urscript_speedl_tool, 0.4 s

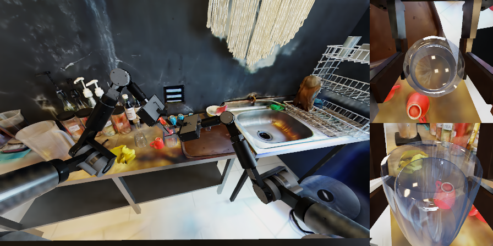R -81 433 480, -89 43 15, 17 0 99, 64. L -83 403 481, 56 82 -10, -17 0 -99, 58. Base. Head 0 38. Camera 595, 0 61 79, 100 0 0

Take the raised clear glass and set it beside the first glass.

speedl(in_tool([0.002, 0.000, 0.000, 0.00, 0.00, 0.00]), a=5) # right
rq_move(0) # right
speedl(in_tool([0.000, 0.000, 0.001, 0.00, 0.00, 0.00]), a=5) # left
rq_move(195) # left
set_base([0.000, 0.000, 0.000])
set_head([0.00, 0.00])
